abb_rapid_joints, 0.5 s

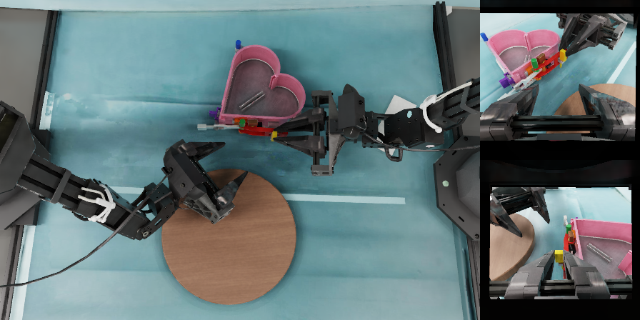R joints -19 21 58 -19 -64 2, 82 -63 66, 3 96 -26, 100 -3 3, 13. L joints -18 24 40 -66 -63 24, 30 25 62, 61 -74 -28, -77 -63 -1, 64. Camera -184 37 815, 27 -3 -96, 2 -100 4
T_ROB_R: MoveAbsJ [-18.9,21.0,57.8,-19.3,-63.8,2.2], vmax, fine, tool0;
T_ROB_R: g_MoveTo 12.6;
T_ROB_L: MoveAbsJ [-18.0,24.3,40.2,-66.5,-62.7,24.3], vmax, fine, tool0;
T_ROB_L: g_MoveTo 64.1;

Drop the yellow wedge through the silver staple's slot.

T_ROB_R: MoveAbsJ [-19.2,20.9,58.1,-19.7,-63.6,2.4], vmax, fine, tool0;
T_ROB_R: g_MoveTo 27.6;
T_ROB_L: g_MoveTo 64.6;
